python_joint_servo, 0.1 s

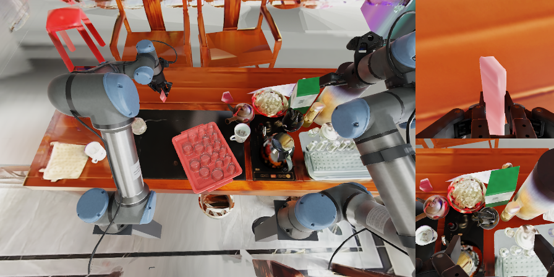R joints -71 -53 -113 -76 82 15, 374 -439 1175, 49 0 -87, 2 -100 0, 87. L joints -88 -122 -93 -57 85 10, 641 248 796, -3 -9 -100, -16 -98 9, 23. Camera -148 -35 1745, 48 3 -88, 3 -100 -2
right.servo_j([-1.246, -0.931, -1.967, -1.327, 1.425, 0.257])
right.gripper.move(0.087)
left.servo_j([-1.542, -2.124, -1.622, -0.996, 1.485, 0.179])
left.gripper.move(0.023)

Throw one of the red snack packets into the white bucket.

left.servo_j([-1.623, -2.106, -1.657, -0.917, 1.559, 0.177])
left.gripper.move(0.022)
